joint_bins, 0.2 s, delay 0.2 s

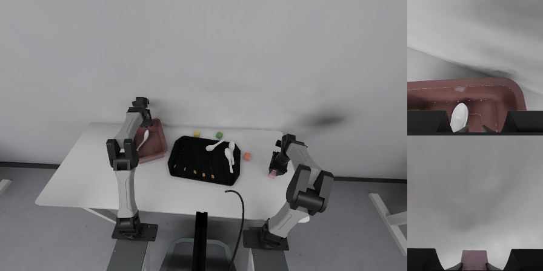R joints -15 103 75 -54 0 7, 304 -377 72, 13 -4 -99, -38 -93 -2, 25. L joints 5 137 129 -46 -9 -12, 570 369 105, 57 21 -80, 35 -94 0, 19. Camera -100 -10 883, 62 2 -78, 6 -100 2

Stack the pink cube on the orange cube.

138 144 148 123 129 136 62 119 123 118 130 133 133 84
